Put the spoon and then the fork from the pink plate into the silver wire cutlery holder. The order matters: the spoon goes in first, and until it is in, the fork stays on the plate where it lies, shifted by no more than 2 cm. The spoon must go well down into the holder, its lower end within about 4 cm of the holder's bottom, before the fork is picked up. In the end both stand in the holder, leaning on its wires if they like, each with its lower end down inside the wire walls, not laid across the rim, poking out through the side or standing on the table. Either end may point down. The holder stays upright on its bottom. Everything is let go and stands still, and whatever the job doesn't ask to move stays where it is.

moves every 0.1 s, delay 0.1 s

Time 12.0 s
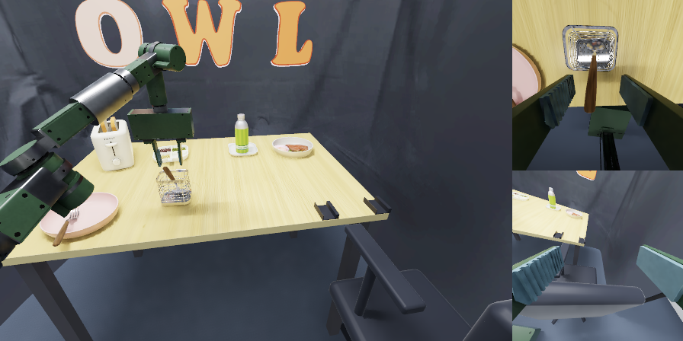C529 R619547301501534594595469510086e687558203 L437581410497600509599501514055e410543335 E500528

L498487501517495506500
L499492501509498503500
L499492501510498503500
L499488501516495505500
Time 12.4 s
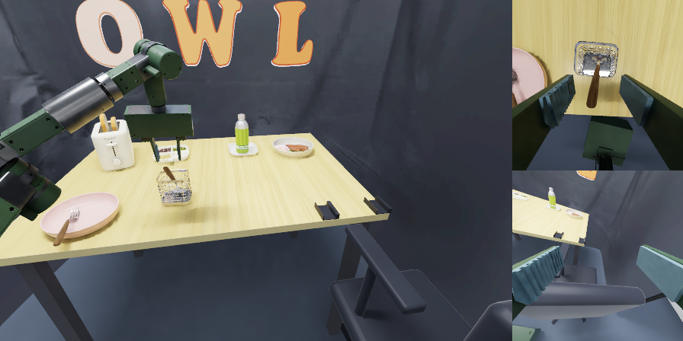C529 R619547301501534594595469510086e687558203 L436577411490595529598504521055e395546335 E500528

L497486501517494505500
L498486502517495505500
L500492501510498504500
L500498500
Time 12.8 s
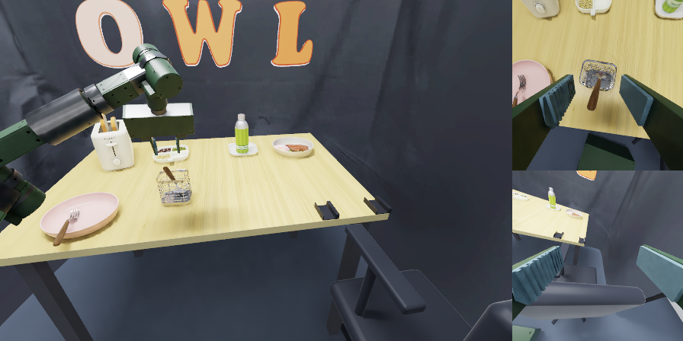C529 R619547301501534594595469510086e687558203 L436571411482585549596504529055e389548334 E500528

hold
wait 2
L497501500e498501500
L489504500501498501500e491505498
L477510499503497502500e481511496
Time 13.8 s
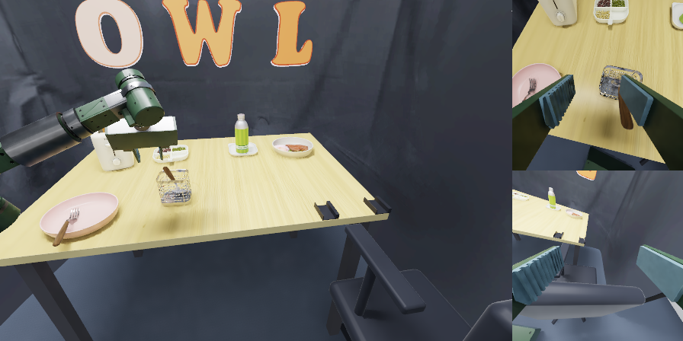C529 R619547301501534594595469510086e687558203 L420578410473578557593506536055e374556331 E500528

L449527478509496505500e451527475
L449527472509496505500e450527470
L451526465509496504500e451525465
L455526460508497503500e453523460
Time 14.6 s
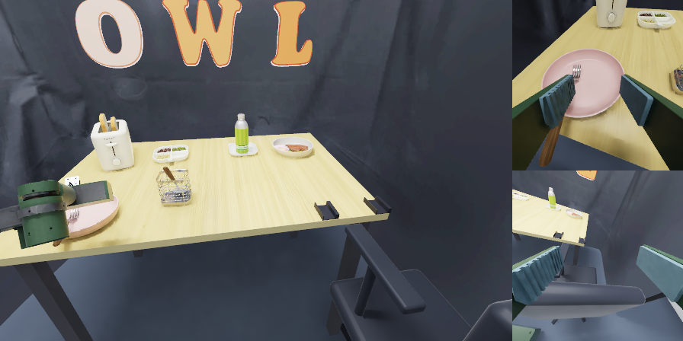C529 R619546301501534594594469510086e687558203 L383598382462558572589504545055e335575303 E500528

L484510459504500500500e476507463
L489507466504501499500e482504469
L492504474503501499500e487502476
L496502485e493501487
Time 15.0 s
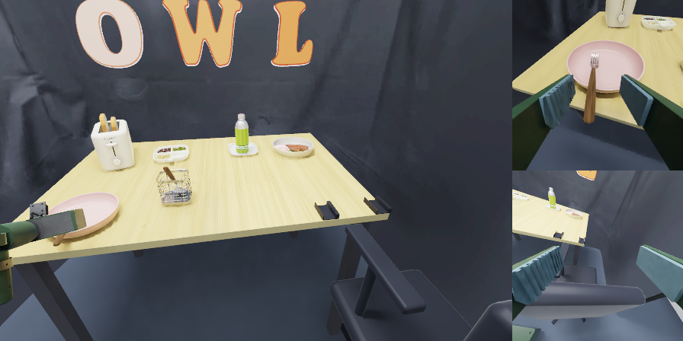C529 R619546302501534594594469510086e687558203 L376602364463553577590500544055e325578289 E500528

L500501495e499501497
hold
hold
hold
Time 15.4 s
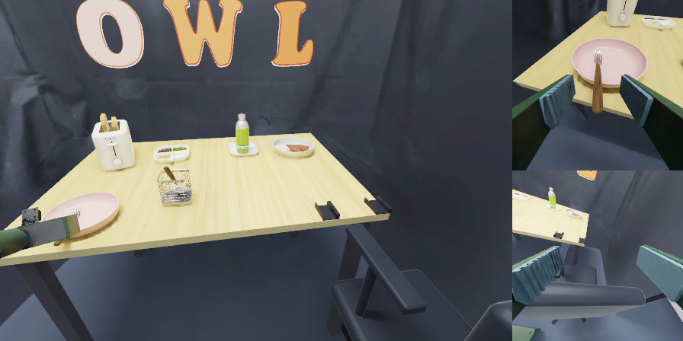C529 R619547301501534594594469510086e687558203 L376602363463553577590500544055e323578287 E500528

hold
L499506502500500500485
L498511504500500500485
L498513504500501500495
L498514504
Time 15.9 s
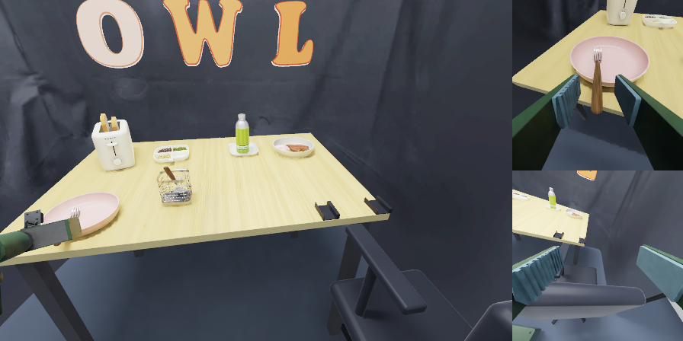C529 R619547301501534594594469510086e687558203 L376605364464552577590499543041e323579286 E500528

L498513504
L498513504
L498513503
L498513503e500510495
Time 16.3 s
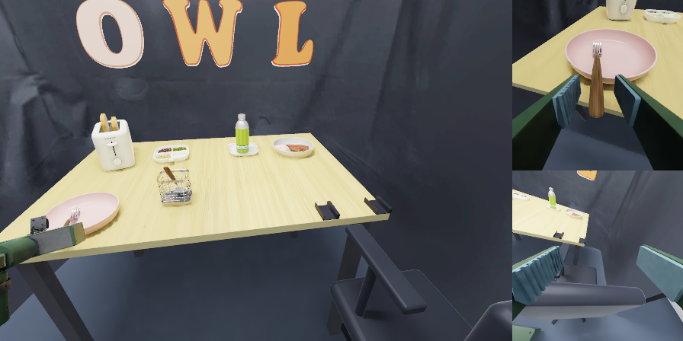C529 R619546301501534594594469510086e687558203 L375611366464552577590499543041e323581284 E500528

L498512503e500510495
L499507502500501500460
L500502501500501500460
L501501500500500500476
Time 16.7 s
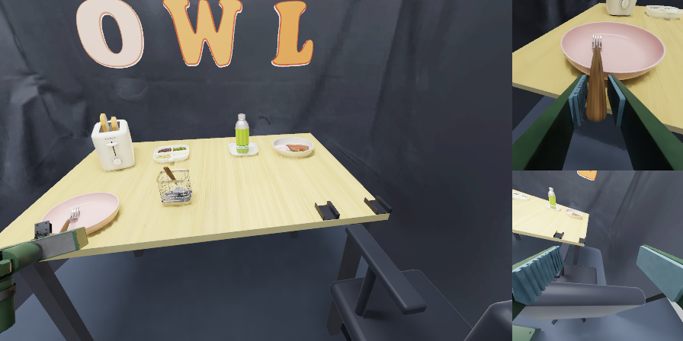C529 R619546301501534594594469510086e687558203 L374614367465553577591499542020e322583282 E500528

L500500500500500501485
L500500500500500500485
L500500500500500500485
L500494500
L500488500
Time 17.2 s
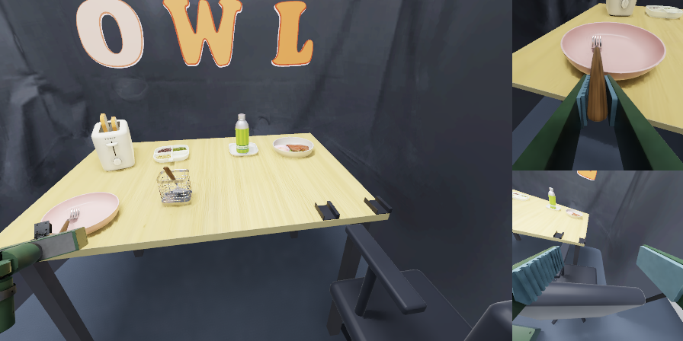C529 R619546301501534594594469510086e687558203 L374614367464553577591500542016e322583283 E500528

L500486500
L500486500
L500492500
L500492500
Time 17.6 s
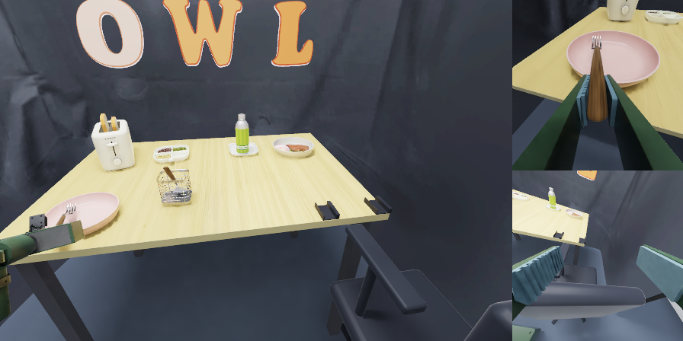C529 R619546301501534594594469510086e687558203 L373609367464552577590499543016e322581283 E500528

L500488500
L500486500
L500486500
L500491500e502504502
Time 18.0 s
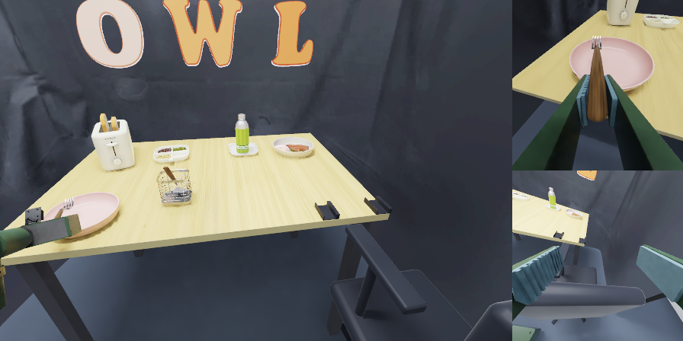C529 R619547301501534594594469510086e687558203 L373604367464552577590500543016e322580284 E500528

L500497500e502506501
hold
hold
hold
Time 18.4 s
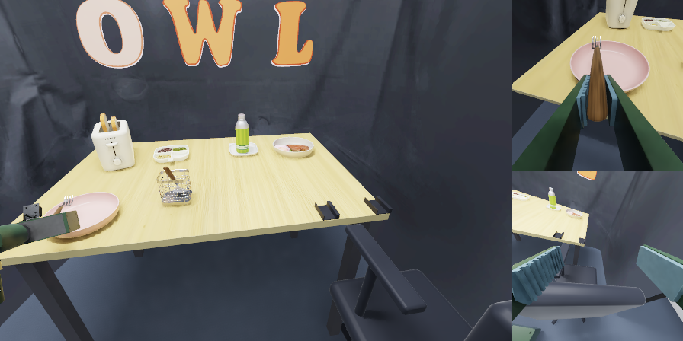C529 R619547301501534594594469510086e687558203 L374602367464552577591499542016e323580286 E500528

L501500504e502500505
L505496514497499500490e508498517
L512491526494499499490e517495532
L521483535491500497490e525489543
L531476538489502495490e533482550
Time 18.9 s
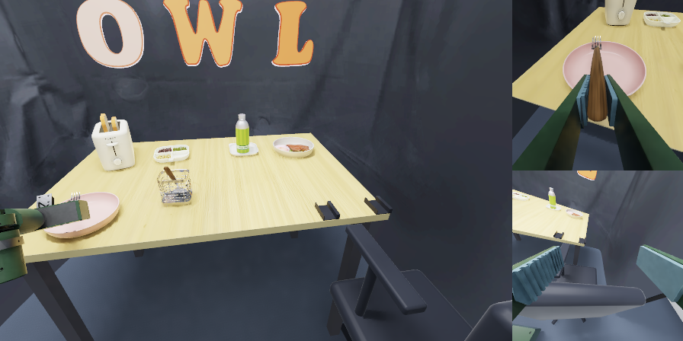C529 R619547301501534594594469510086e687558203 L378599376464560571590503544016e331577297 E500528

L545468537487505494490e541475554
L557462531485507494490e548467555
L567456522485510493490e552461550
L570453511485513492490e551458540
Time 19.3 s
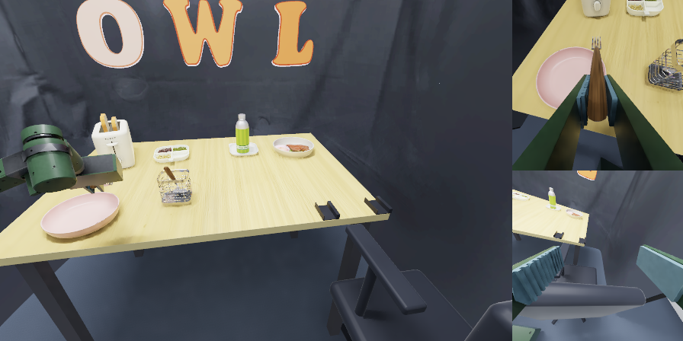C529 R619547301501534594595469510086e687558203 L397586388474575561593504536016e347567315 E500528

L571453501486515493490e550458532
L562459493488514494490e544463523
L549468491491511496490e535471515
L528481493495506498490e521482508
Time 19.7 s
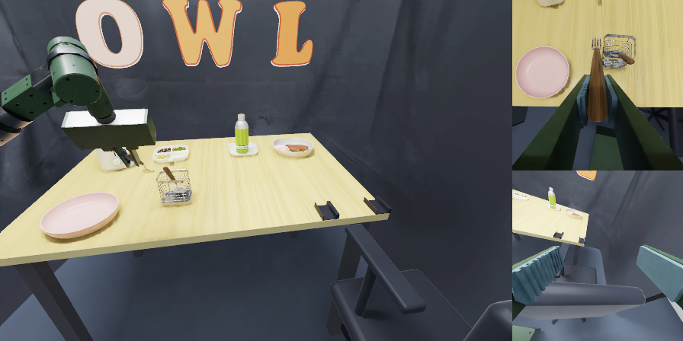C529 R619547301501534594595469510086e687558203 L424568387492587548599500516016e366552327 E500528

L511493497498502499490e508493503
L503499499
hold
hold
